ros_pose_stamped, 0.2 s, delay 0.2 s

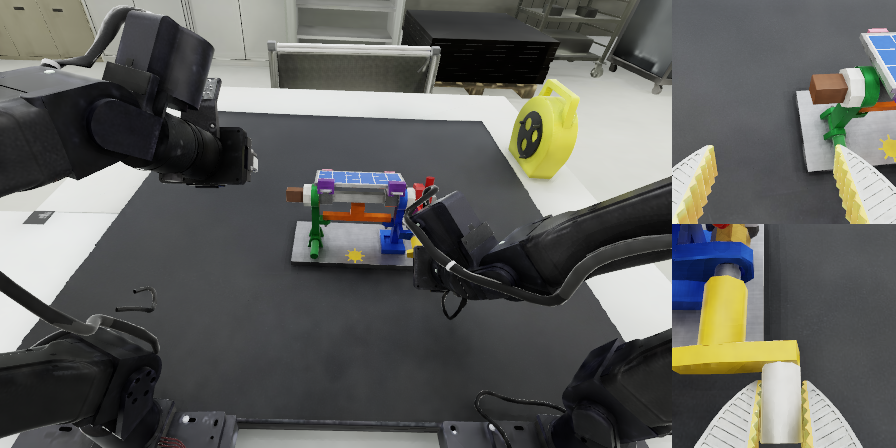R 271 -140 76, 74 -4 -68, -1 -100 5, 14. L 274 182 251, 76 -14 -63, -10 -99 10, 49. Camera -155 38 522, 76 -1 -65, 2 -100 4
right_pose: {position: {x: 0.2713, y: -0.1399, z: 0.0758}, orientation: {x: 0.915, y: 0.006, z: 0.402, w: 0.026}}
right_gripper: {position: 0.0141}
left_pose: {position: {x: 0.2745, y: 0.1824, z: 0.2509}, orientation: {x: 0.903, y: -0.023, z: 0.424, w: 0.066}}
left_gripper: {position: 0.0493}

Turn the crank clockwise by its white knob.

right_pose: {position: {x: 0.2785, y: -0.1155, z: 0.0927}, orientation: {x: 0.907, y: 0.001, z: 0.421, w: 0.004}}
right_gripper: {position: 0.0096}
left_pose: {position: {x: 0.2745, y: 0.1825, z: 0.2507}, orientation: {x: 0.903, y: -0.023, z: 0.424, w: 0.065}}
left_gripper: {position: 0.0501}
